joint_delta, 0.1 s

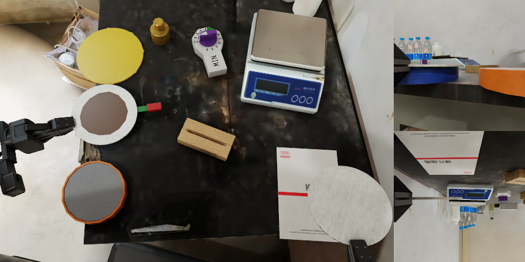R joints 60 -9 -37 -127 63 -37 -12, 230 -334 112, 96 25 -16, 15 4 99, 3. L joints 5 47 0 -69 -92 -62 56, 352 313 26, 55 -83 0, 0 0 -100, 3. Camera 155 -53 719, 35 9 -93, 25 -97 0

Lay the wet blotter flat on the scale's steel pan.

R500500500500500500500497 L523508530467539483459497
